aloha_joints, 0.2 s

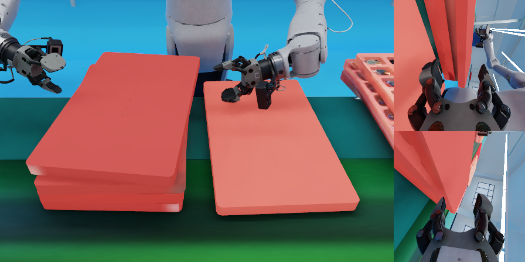R joints -92 -27 86 -78 -138 18 -70, 360 -337 168, 33 88 -35, 5 35 94, 70. L joints 92 -65 -75 -92 -8 -14 -62, 295 69 116, 17 -95 -25, -3 -25 97, 83. Camera 1075 10 602, -76 0 -64, 0 100 0
[1.607, -1.131, -1.310, -1.608, -0.144, -0.250, -1.087, 0.69, -1.611, -0.477, 1.502, -1.369, -2.413, 0.312, -1.229, 0.58]

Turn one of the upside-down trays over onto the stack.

[1.619, -1.150, -1.297, -1.613, -0.127, -0.251, -1.063, 0.68, -1.590, -0.477, 1.490, -1.355, -2.431, 0.334, -1.241, 0.58]
